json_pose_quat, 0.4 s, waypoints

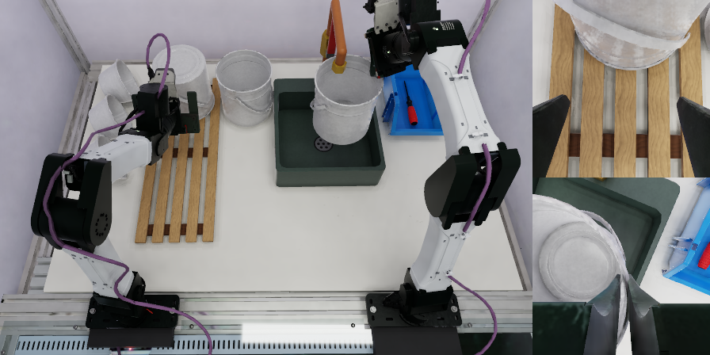R 472 -229 268, 63 25 -73, 38 -92 2, 4. L 470 244 104, 86 1 -51, 1 -100 0, 87. Camera -171 1 943, 48 1 -88, 0 -100 -1
{"right": {"position": [0.472, -0.229, 0.268], "rotation": [0.064, -0.912, -0.184, -0.360], "gripper": 0.004}, "left": {"position": [0.470, 0.244, 0.104], "rotation": [0.003, -0.869, -0.005, -0.494], "gripper": 0.087}}

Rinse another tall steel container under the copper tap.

{"right": {"position": [0.475, -0.222, 0.259], "rotation": [0.077, -0.914, -0.188, -0.352], "gripper": 0.000}}
